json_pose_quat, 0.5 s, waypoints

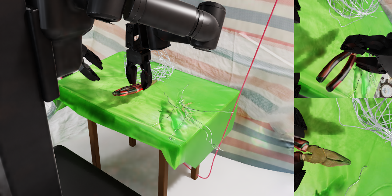R 311 -55 77, -1 -1 -100, -6 -100 1, 41. L 236 73 113, 41 -54 -74, -80 -61 0, 81. Camera -578 -798 755, 66 52 -54, 62 -78 0
{"right": {"position": [0.311, -0.055, 0.077], "rotation": [0.003, 1.000, -0.031, -0.003], "gripper": 0.041}, "left": {"position": [0.236, 0.073, 0.113], "rotation": [0.162, 0.835, -0.413, 0.325], "gripper": 0.081}}

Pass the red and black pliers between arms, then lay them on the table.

{"right": {"position": [0.302, -0.031, 0.080], "rotation": [0.003, 0.979, -0.205, -0.001], "gripper": 0.000}, "left": {"rotation": [0.162, 0.835, -0.414, 0.325]}}
